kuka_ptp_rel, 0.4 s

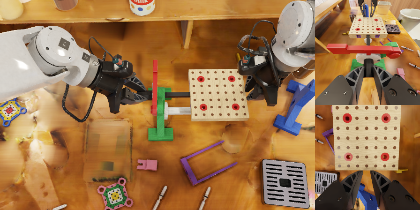R joints 45 -66 -79 -98 74 8 42, 417 -213 136, -1 16 -99, 100 -2 -1, 20. L joints -20 -46 47 -93 -70 -1 -41, 422 63 129, -1 -70 -72, -100 1 0, 24. Camera 94 39 784, 42 -1 -91, -4 -100 0

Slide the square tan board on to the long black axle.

R: PTP_REL {A1 -0.36, A2 -0.65, A3 0.80, A4 -0.13, A5 0.73, A6 0.75, A7 -0.41}
R: GRIP(19.8)
L: GRIP(0.0)
